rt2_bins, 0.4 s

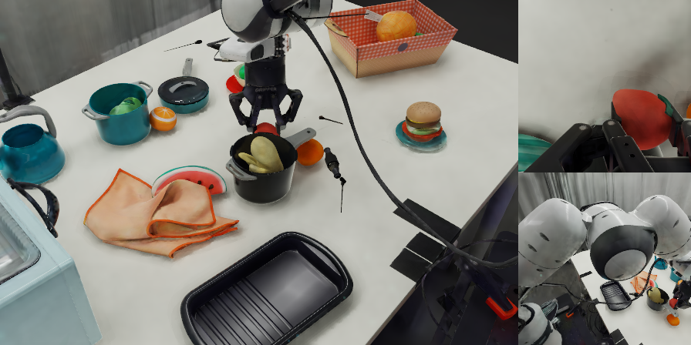R 626 -233 45, -16 19 -97, -77 -64 0, 41. Camera 200 434 680, 41 -61 -68, -83 -55 0

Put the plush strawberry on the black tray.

0 116 142 193 128 128 128 252
